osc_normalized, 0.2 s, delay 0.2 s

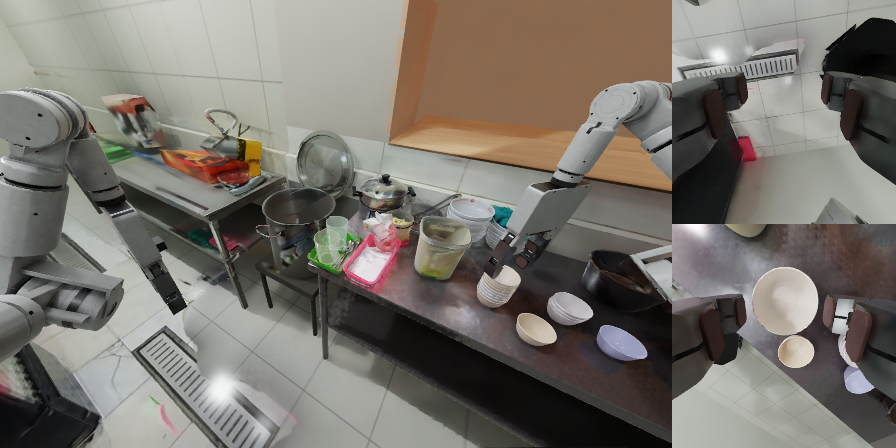R 530 -522 164, 1 0 -100, 23 -97 0, 101. L 443 440 151, -7 -3 -100, -66 -75 7, 102. Base. Camera 56 2 673, 81 -1 -59, -1 -100 1

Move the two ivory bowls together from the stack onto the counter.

[0.003, 0.006, -0.074, 0.000, 0.000, 0.000, -0.99, 0.000, 0.000, 0.000, 0.000, 0.000, 0.000, -1.00, 0.000, 0.000, 0.000]
